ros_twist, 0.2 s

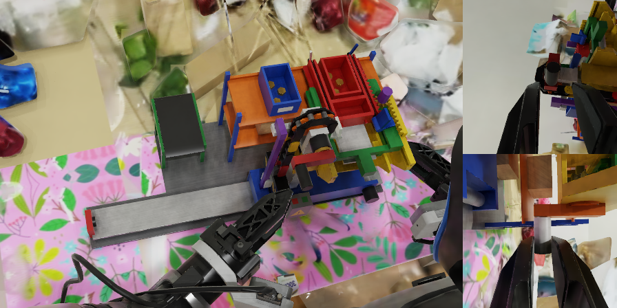R 252 -196 86, 89 45 -10, 12 -3 99, 13. L 190 33 192, 46 -88 12, 0 -14 -99, 26. Camera 20 194 715, 40 -21 -89, -28 -95 10

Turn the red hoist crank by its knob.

right_twist: {linear: {x: -0.019, y: -0.002, z: 0.006}, angular: {x: 0.00, y: 0.00, z: 0.00}}
right_gripper: {position: 0.008}
left_twist: {linear: {x: 0.000, y: 0.000, z: 0.000}, angular: {x: 0.00, y: 0.00, z: 0.00}}
left_gripper: {position: 0.027}
